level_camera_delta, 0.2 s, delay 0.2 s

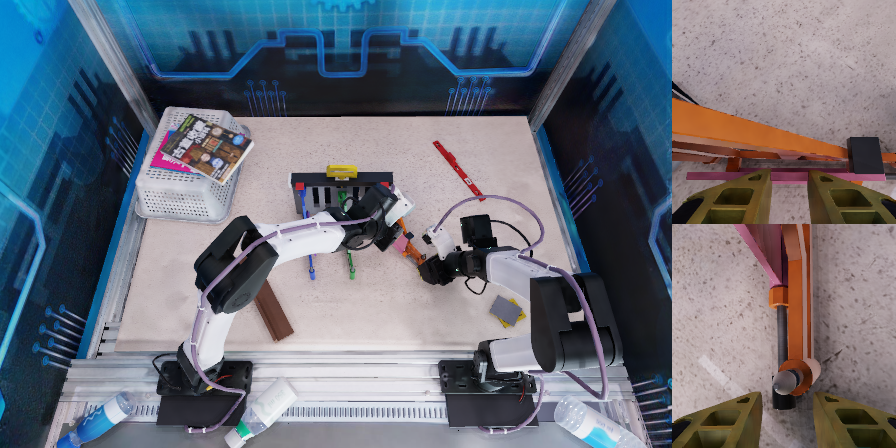R 212 937 405, -50 82 30, 76 24 60, 24. L 127 881 489, 52 74 43, 63 0 -78, 17. Camera 970, -1 87 49, 100 1 0

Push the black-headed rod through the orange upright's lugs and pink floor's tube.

R533483467499543492500 L501497501502501499485
